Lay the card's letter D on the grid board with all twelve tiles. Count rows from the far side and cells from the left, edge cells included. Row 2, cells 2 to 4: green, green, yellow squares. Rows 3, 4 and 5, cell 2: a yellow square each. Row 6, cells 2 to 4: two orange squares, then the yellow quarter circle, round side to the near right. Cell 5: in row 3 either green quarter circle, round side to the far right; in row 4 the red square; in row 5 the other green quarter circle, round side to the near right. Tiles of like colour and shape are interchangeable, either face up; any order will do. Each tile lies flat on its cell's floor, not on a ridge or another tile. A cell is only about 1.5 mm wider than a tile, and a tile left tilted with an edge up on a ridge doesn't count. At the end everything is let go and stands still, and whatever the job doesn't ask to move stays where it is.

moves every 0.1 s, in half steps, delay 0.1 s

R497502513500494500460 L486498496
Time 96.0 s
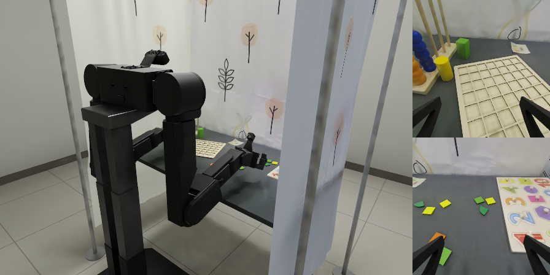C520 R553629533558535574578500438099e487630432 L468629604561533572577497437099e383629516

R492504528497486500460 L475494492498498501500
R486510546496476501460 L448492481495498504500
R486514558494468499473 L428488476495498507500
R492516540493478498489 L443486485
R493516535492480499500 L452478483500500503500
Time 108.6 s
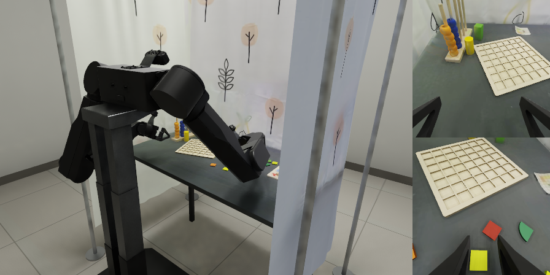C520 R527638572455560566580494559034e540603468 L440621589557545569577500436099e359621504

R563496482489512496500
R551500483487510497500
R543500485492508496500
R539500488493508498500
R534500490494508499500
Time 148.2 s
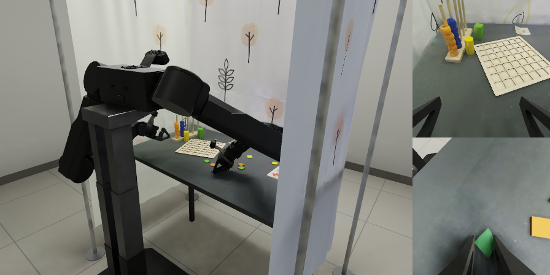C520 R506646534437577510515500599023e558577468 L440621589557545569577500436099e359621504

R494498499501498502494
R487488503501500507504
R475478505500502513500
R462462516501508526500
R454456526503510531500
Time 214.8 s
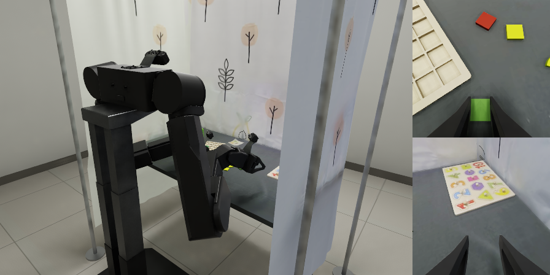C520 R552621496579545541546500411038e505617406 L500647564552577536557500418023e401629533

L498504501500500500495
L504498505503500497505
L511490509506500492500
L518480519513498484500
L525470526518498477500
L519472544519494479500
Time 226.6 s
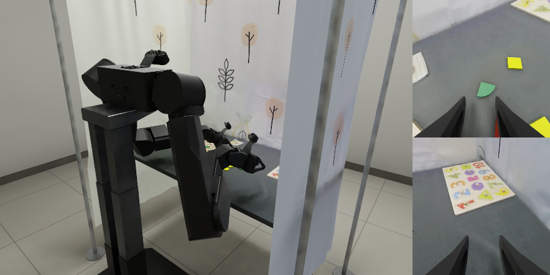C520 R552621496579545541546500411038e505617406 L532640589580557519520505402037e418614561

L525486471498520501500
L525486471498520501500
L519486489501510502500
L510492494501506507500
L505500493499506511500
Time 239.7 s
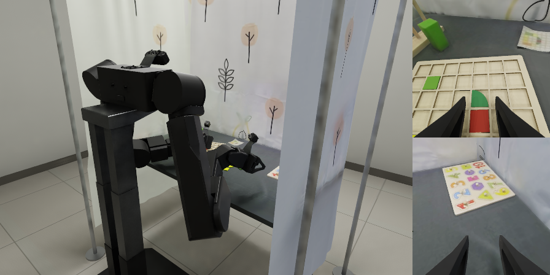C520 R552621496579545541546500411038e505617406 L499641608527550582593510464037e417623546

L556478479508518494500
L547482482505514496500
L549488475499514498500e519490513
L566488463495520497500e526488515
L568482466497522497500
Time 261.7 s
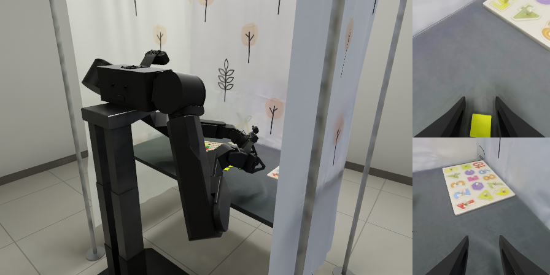C520 R552621496579545541546500411038e505617406 L560643576571570506508501400037e451591567

L492504506501514504500
L494502515
L494506505
L496506501
L496506501
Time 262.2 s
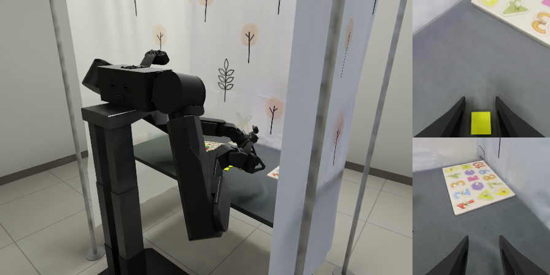C520 R552621496579545541546500411038e505617406 L560643576570571501499502400037e451589569

L496506501
L496506501
L496506501
L496506501
L497504500
hold
L500504497
L500502497
hold
hold
L500502497
L500502497
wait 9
L496504495498500504500
L489510493498500510500
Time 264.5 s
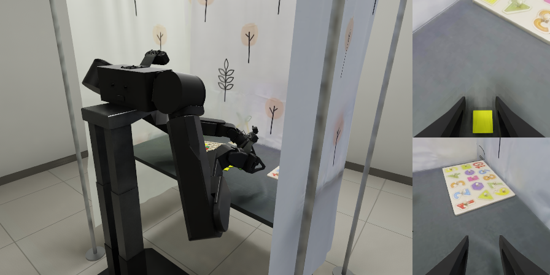C520 R552621496579545541546500411038e505617406 L559644577570572501499501400037e451589569

L488510495498500510500
L492506496499502508500
L493502498499500506500
L493504498498498507500
L493504498498500507500
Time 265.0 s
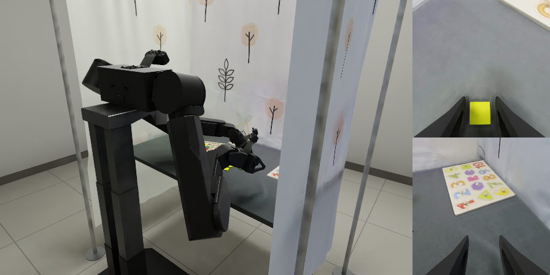C520 R552621496579545541546500411038e505617406 L556647576563577499499500400037e451589569

L494502499499500506500
L494504499501500504480
L499500498501500502480
L500500497500500500490
L500498497500500500495
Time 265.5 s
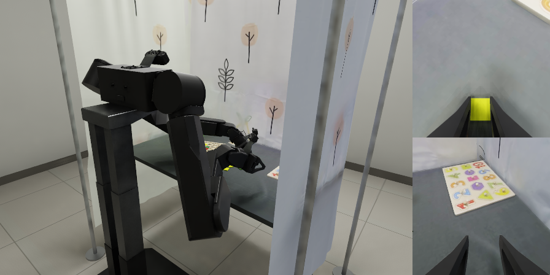C520 R552621496579545541546500411038e505617406 L555647576561579499500499400023e451589569

L500498497500502500495
L500500497500502500495
L509492498501500494505
L516488500501500489500
L526476499502502477500
L533468502504500471500
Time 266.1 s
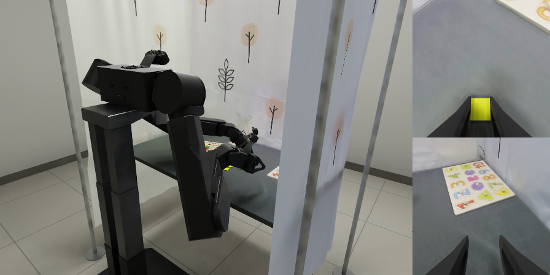C520 R552621496579545541546500411038e505617406 L558645576566575499499499400023e451589569

L525468505503498469500
L518470506502494467500e484510506
L491482523500484472500
L466498534502478480500
L448506541500472482500
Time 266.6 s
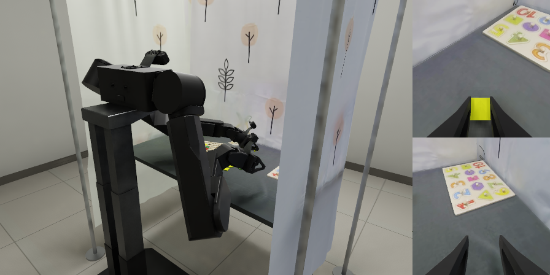C520 R552621496579545541546500411038e505617406 L562637581584554508508502400023e447591570

L444502539497472481500
L467492520500484487500
L464488522499484490500
L456484532501478489500
L450492531499480490500
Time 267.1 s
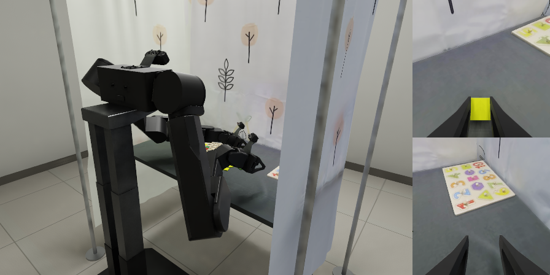C520 R552621496579545541546500411038e505617406 L552638590585545526529500404023e435600570

L442502533499478493500
L440492534501476492500
L442488530501480492500
L438492531499480493500
L433492535501476494500
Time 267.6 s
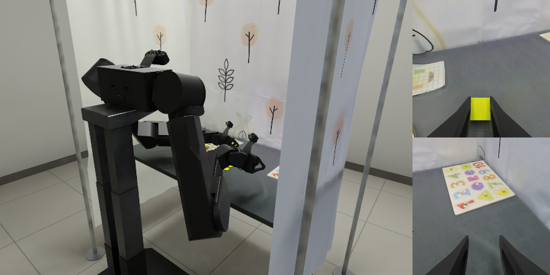C520 R552621496579545541546500411038e505617406 L538639599580542543548498412023e424607568

L432492531501478494500
L432492525499480496500e450530477
L429490528499478496500e450528477
L430492525496476493500
L428492523497480497500
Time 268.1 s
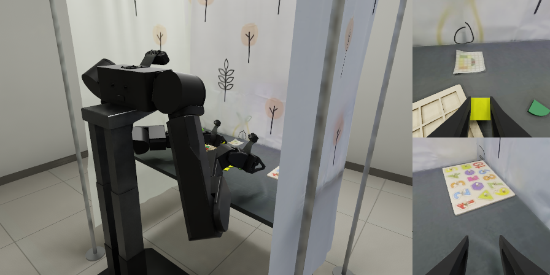C520 R552621496579545541546500411038e505617406 L521639607571540558565496424023e413613565

L425492523497480497500
L427488525500480497500
L426492520499478498500
L425490516497478497500
L426490515497482497500
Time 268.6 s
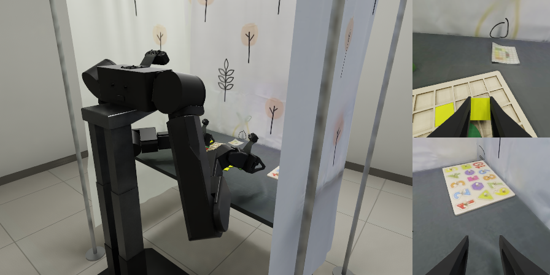C520 R552621496579545541546500411038e505617406 L504639613559541569578494438023e403616562

L423492514496482498500
L426490515497480500500
L438488510499484498500
L454490504497488497500
L459494503494490499500e479510481
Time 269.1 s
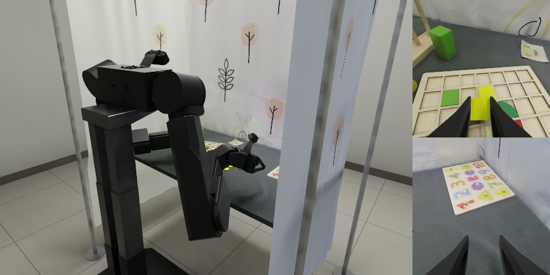C520 R552621496579545541546500411038e505617406 L489639615548545576586492450023e395618559

L464498501494492499500e480508483
L469500500496492498500
L476500496494494499500
L476498499494494499500
L476496502497494500500
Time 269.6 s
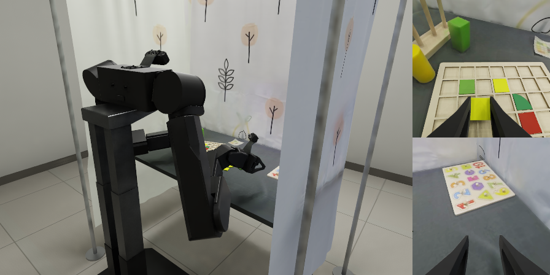C520 R552621496579545541546500411038e505617406 L482640615543549576589491456023e392619556

L481496503
L484502500497498500500
L485506497493498501500
L485504497494498499500
L488496502
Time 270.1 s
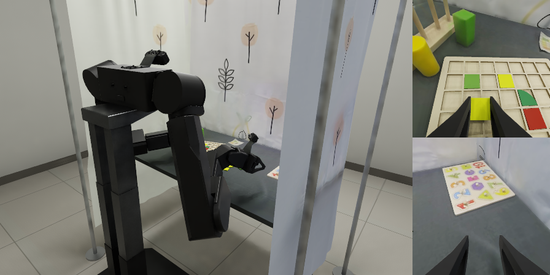C520 R552621496579545541546500411038e505617406 L480642615541553575590490458023e391619556

L490494501
L491494502
L491494502
L491494502
L491496502
L491494502
L491494502
L491496502
L491494502
L491496502
L491496502
L491496502
L490496503
L491496502
L491496502
L493496501
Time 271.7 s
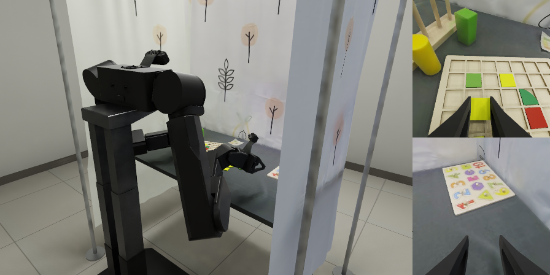C520 R552621496579545541546500411038e505617406 L480641615541553575590489458023e390619556

L493496501
L493496501
L494496499
L494496502
L494496502
L494496502
L494498502
L494496502
L494498499
L496498498
L497498500
L496498501
L496498501
L492506499497498503500
L486512496493496504500
L490508498494496502500
L493506498497498503500
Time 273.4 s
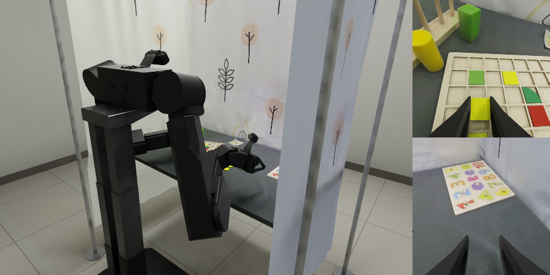C520 R552621496579545541546500411038e505617406 L478642614539555574591489460023e390619556

L493506495494498502500
L492506494
L495502494498498501500
L489504491497498503500
L488502489497498503500
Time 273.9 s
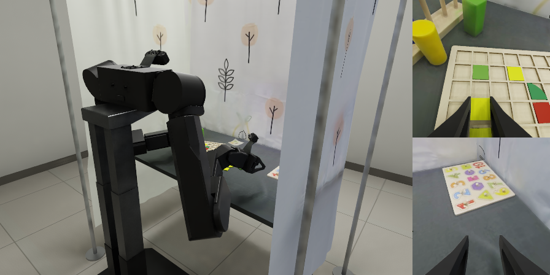C520 R552621496579545541546500411038e505617406 L477644613537559572592489462023e390619556

L491500492
L495500497
hold
hold
hold
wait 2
